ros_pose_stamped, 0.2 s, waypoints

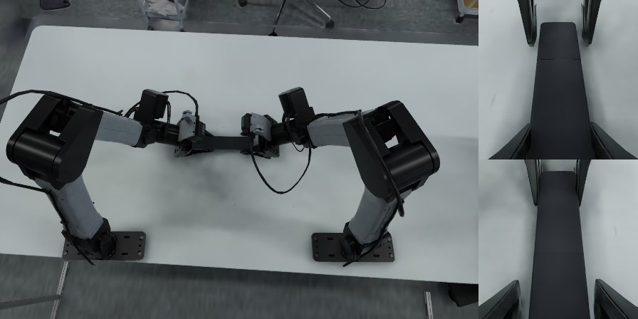R 277 -43 20, 0 82 -57, 100 0 0, 53. L 280 59 13, -1 -88 -48, -100 1 1, 38. Camera -50 -30 817, 33 0 -94, 1 -100 0
right_pose: {position: {x: 0.2775, y: -0.0427, z: 0.0201}, orientation: {x: -0.626, y: -0.626, z: -0.329, w: 0.327}}
right_gripper: {position: 0.0529}
left_pose: {position: {x: 0.2804, y: 0.0595, z: 0.0126}, orientation: {x: 0.607, y: -0.610, z: 0.357, w: 0.364}}
left_gripper: {position: 0.0379}

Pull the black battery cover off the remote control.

right_pose: {position: {x: 0.2779, y: -0.0403, z: 0.0252}, orientation: {x: -0.620, y: -0.625, z: -0.337, w: 0.335}}
right_gripper: {position: 0.0516}
left_pose: {position: {x: 0.2792, y: 0.0615, z: 0.0067}, orientation: {x: 0.615, y: -0.608, z: 0.349, w: 0.360}}
left_gripper: {position: 0.0000}
